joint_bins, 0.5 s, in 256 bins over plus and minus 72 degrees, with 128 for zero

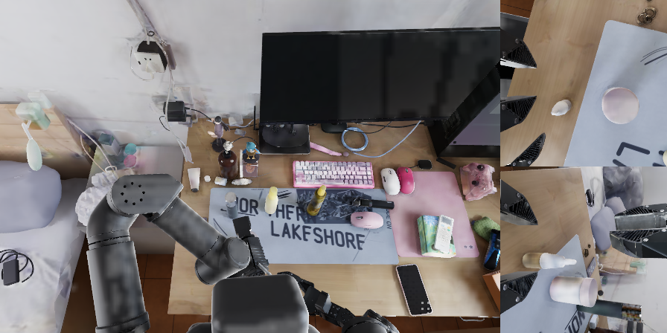R joints 34 -49 26 -106 -13 -26 17, 218 -83 55, 46 84 -29, 88 -47 0, 59. L joints -111 13 -121 -140 -160 -41 49, 228 3 153, 0 1 -100, 27 -96 -1, 36. Camera 38 7 1233, 46 0 -89, 1 -100 0

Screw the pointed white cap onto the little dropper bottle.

129 128 128 128 128 128 128 140 129 129 128 128 127 128 129 87
